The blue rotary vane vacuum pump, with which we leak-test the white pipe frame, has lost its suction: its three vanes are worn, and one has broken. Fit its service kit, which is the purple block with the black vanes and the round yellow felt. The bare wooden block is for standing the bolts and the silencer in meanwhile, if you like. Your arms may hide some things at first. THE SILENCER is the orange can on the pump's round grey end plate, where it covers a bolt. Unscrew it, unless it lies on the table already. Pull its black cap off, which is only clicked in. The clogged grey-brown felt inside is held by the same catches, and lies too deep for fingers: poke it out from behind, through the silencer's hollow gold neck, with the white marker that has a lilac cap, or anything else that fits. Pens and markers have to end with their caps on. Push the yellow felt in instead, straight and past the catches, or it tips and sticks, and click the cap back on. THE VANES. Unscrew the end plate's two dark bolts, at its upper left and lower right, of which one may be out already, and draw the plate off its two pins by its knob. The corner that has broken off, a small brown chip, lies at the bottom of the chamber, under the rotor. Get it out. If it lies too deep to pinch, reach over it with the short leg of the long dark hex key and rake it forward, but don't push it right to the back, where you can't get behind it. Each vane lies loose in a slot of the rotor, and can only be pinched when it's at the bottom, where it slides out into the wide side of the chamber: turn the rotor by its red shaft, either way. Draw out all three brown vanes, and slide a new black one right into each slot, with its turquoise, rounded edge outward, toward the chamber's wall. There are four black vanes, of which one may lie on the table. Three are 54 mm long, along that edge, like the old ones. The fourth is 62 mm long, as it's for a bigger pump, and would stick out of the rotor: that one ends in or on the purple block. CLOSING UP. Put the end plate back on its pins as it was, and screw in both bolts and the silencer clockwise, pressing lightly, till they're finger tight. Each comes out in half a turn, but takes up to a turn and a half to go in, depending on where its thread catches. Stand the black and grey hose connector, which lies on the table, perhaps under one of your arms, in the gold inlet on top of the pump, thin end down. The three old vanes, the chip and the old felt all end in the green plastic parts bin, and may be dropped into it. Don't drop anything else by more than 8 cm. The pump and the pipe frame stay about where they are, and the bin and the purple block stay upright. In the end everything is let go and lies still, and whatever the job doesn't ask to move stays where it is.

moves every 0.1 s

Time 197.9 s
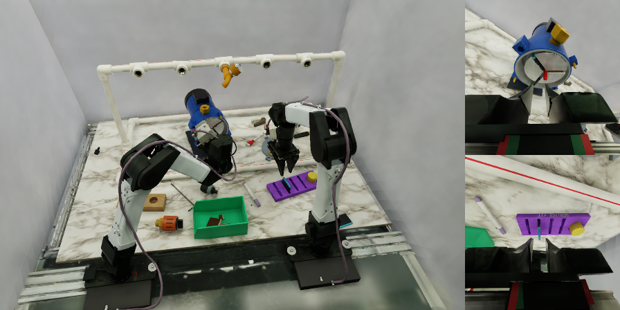C544 R548702437500600502594499535024 L480683465466502594581450531026

R502506493496500500500 L507493509501502499500
R503505492496500500500 L507495507
R503505492496500500500 L507495507
R503505491496500500500 L507495507
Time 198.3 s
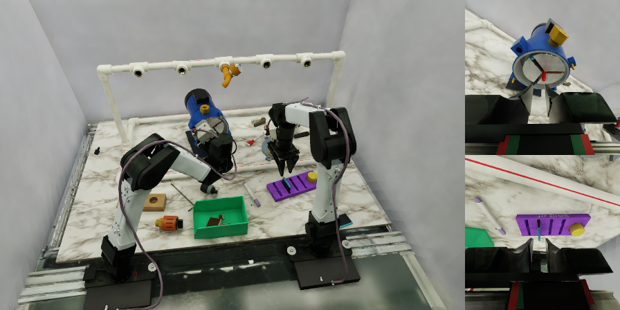C544 R548702437500600502594499535024 L480682466466502594581449530026

R502504492496500500500 L506496506
R501502494 L503499504
R501501496 L500501502
R501500497 L500502501
